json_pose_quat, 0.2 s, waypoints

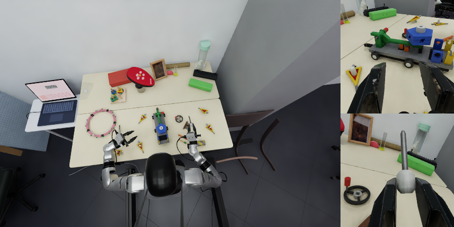R 301 -189 126, 100 -4 4, -5 -94 33, 20. L 276 187 121, 49 -86 -14, -87 -49 0, 37. Camera 45 -41 994, 38 -2 -93, -9 -100 -2
{"right": {"position": [0.301, -0.189, 0.126], "rotation": [0.132, 0.687, 0.102, 0.707], "gripper": 0.020}, "left": {"position": [0.276, 0.187, 0.121], "rotation": [0.330, 0.653, -0.381, 0.565], "gripper": 0.037}}

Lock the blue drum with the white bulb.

{"right": {"position": [0.300, -0.172, 0.138], "rotation": [0.143, 0.612, 0.160, 0.761], "gripper": 0.000}, "left": {"rotation": [0.330, 0.654, -0.381, 0.565], "gripper": 0.038}}
